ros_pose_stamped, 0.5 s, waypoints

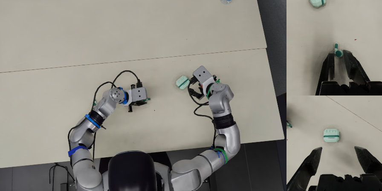R 329 -266 78, 44 29 -85, 56 -83 0, 71. L 299 -54 14, -3 -71 -71, -100 2 2, 18. Camera 91 -23 1089, 21 -3 -98, -11 -99 0
right_pose: {position: {x: 0.3295, y: -0.2658, z: 0.0778}, orientation: {x: -0.920, y: -0.282, z: -0.261, w: 0.078}}
right_gripper: {position: 0.0711}
left_pose: {position: {x: 0.2995, y: -0.0541, z: 0.0144}, orientation: {x: 0.647, y: -0.659, z: 0.262, w: 0.280}}
left_gripper: {position: 0.0176}

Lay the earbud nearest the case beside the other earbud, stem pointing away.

right_pose: {position: {x: 0.3296, y: -0.2657, z: 0.0779}, orientation: {x: -0.920, y: -0.282, z: -0.261, w: 0.078}}
right_gripper: {position: 0.0716}
left_pose: {position: {x: 0.3009, y: -0.0173, z: 0.0454}, orientation: {x: 0.729, y: -0.569, z: 0.292, w: 0.242}}
left_gripper: {position: 0.0000}
